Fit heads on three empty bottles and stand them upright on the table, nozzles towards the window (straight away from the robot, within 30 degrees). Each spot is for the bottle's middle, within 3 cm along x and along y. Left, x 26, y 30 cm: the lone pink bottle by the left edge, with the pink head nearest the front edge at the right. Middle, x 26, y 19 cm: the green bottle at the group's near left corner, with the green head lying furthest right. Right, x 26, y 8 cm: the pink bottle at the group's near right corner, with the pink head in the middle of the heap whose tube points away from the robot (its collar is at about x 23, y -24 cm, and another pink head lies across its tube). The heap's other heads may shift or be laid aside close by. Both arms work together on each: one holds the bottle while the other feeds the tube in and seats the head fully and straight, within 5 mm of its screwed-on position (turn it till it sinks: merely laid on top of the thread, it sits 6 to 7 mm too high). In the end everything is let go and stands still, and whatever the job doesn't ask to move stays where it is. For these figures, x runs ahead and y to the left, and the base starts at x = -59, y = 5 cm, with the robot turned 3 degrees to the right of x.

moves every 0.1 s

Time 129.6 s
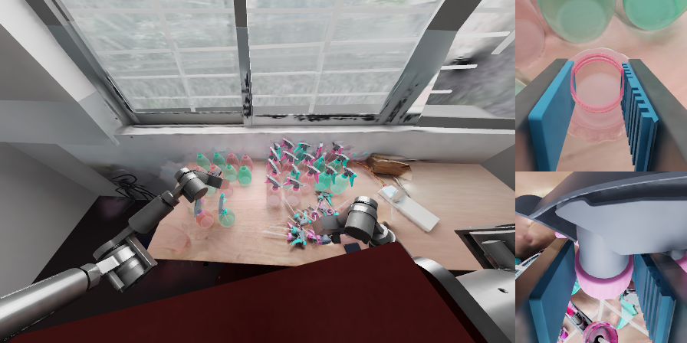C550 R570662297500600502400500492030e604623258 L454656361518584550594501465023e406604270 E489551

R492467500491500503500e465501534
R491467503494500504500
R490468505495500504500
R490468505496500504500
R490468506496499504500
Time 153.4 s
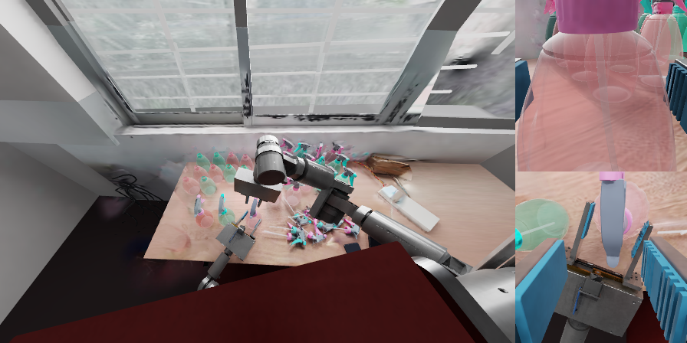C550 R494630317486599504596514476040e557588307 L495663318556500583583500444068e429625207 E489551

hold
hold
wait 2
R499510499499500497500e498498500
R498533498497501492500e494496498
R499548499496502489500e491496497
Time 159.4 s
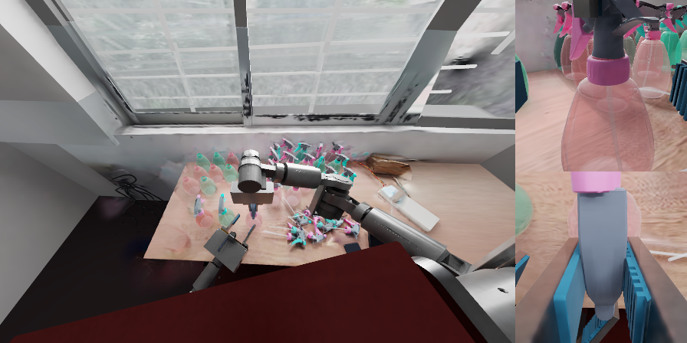C550 R495644317500600499600500499018e555584308 L486650306555499583583501445074e418624192 E489551

L487486478
L498499494
hold
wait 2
R498501500
R497501501
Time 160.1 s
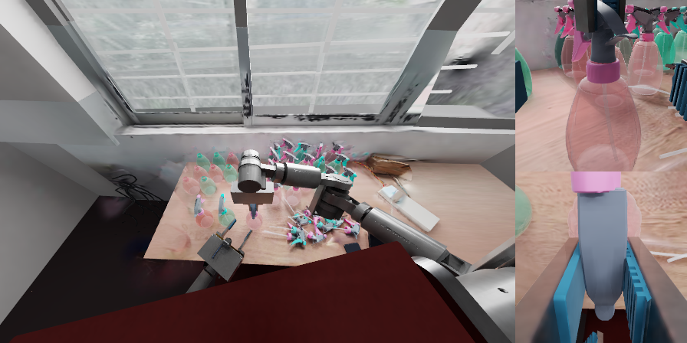C550 R495645318500600499600500498018e555584307 L484649302556501583583500444074e415622186 E489551

R497500501
R496500500
R497500500e496505495
R497500500e496506494
R496500500
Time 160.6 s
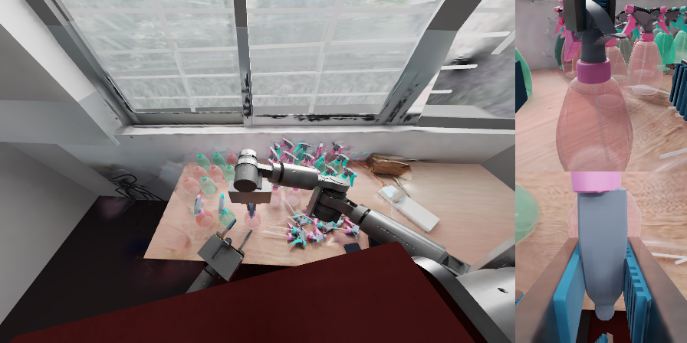C550 R493644318500600500600500499018e553584306 L484649302556501583583500444074e415622186 E489551

R496500500
R497500500
R498500500
R498502500
R498503500
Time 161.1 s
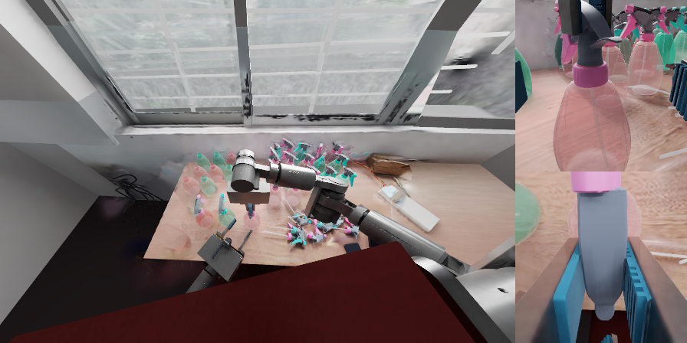C550 R492645318500600499600500498018e551584305 L484649302556501583583500444074e415622186 E489551

R498503500
R499503500
R500503500
R500503500
R500503500e499506496
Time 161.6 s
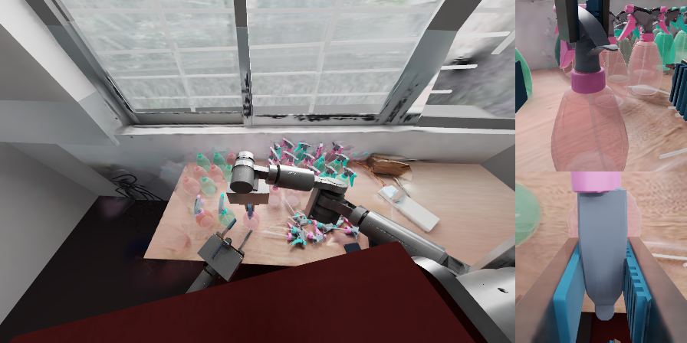C550 R491646318500600500600500499018e551584305 L484649302556501583583500444074e415622186 E489551

R500503500e499506496
R500500500
R500500500
R500500500
R500499500
R501499500
R501498500
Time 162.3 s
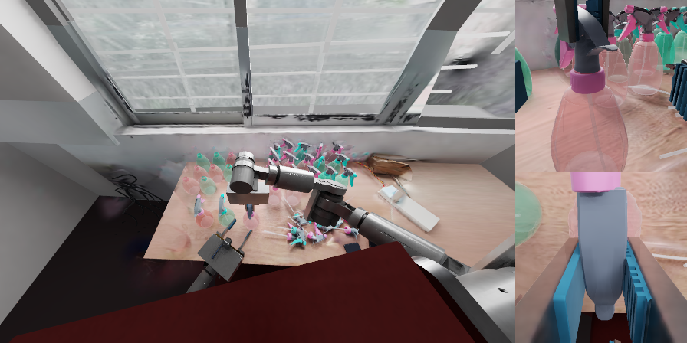C550 R491646318500600500600500499018e551585304 L484649302556501583583500444074e415622186 E489551

hold
hold
R500500500500500500540
R499499500500500500540
R500499500500500500536
R500500499500500500517
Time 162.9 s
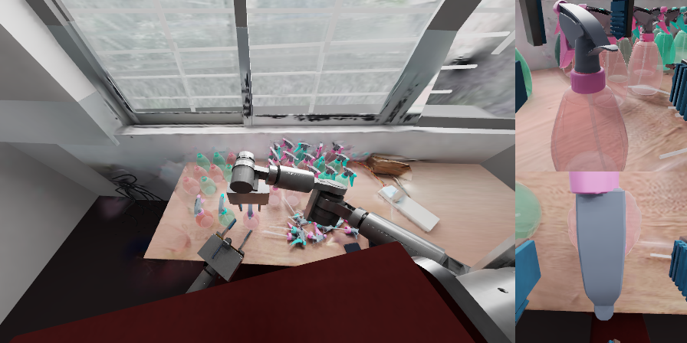C550 R491646318500600500600500499072e551585304 L484649302556501583583500444074e415622186 E489551

R500477500
R500454500
R499448500
R500449500501500502500
R499471500500500500500
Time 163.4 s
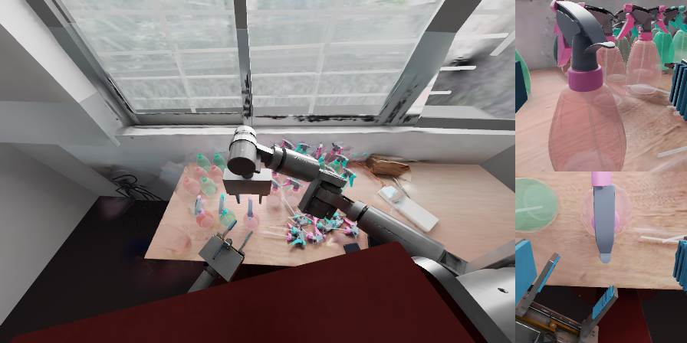C551 R493625316499600500600501499074e550577304 L487649300556500583583500444074e417621184 E489551

R499491500 L499497501
R500497500
L500505499
L500506500
L500504500
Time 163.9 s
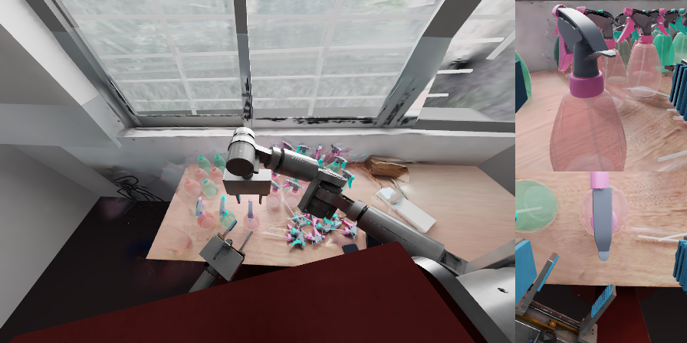C551 R491630317500600500600500498074e548580304 L485655300556500583583500444074e415625186 E489551

L500502500
hold
hold
hold
hold
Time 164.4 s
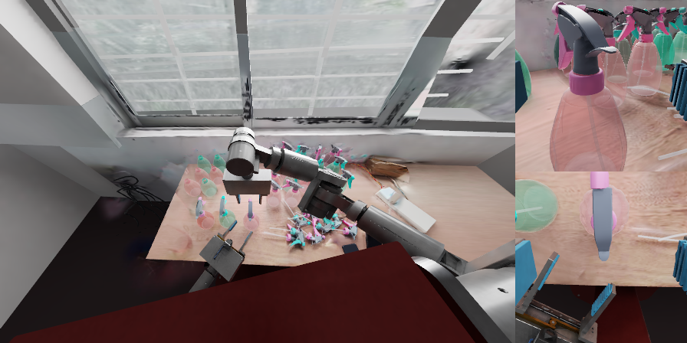C551 R491630317500600500600500498074e548580304 L485655300556500583583500444074e415625186 E489551

hold
hold
hold
hold
hold
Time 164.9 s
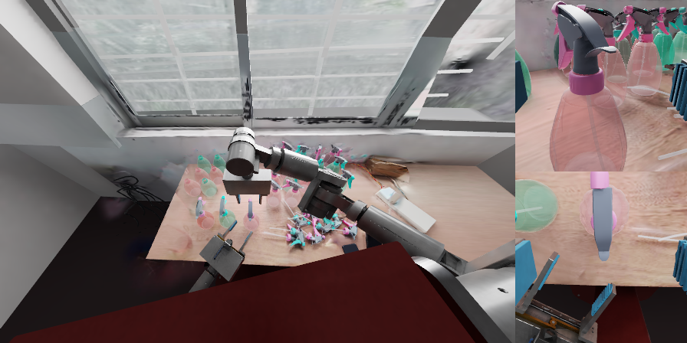C551 R491630317500600500600500498074e548580304 L485655300556500583583500444074e415625186 E489551

hold
hold
hold
hold
hold
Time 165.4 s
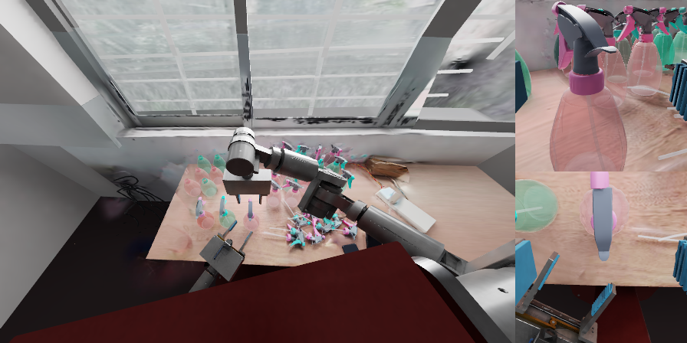C551 R491630317500600500600500498074e548580304 L485655300556500583583500444074e415625186 E489551

done
